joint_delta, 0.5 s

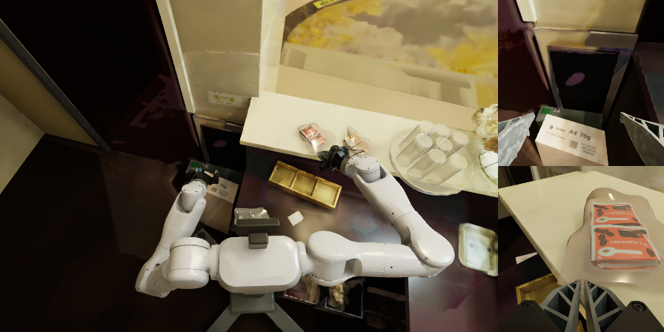R joints -37 6 24 -111 78 19 20, 455 -290 258, 68 48 -56, 58 -82 0, 1. L joints 98 -55 -81 -125 -51 52 29, 450 201 134, 78 -10 -61, -14 -99 -2, 83. Camera -126 34 1279, 46 -2 -89, -4 -100 0

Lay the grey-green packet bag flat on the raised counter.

R499501498500500498500529
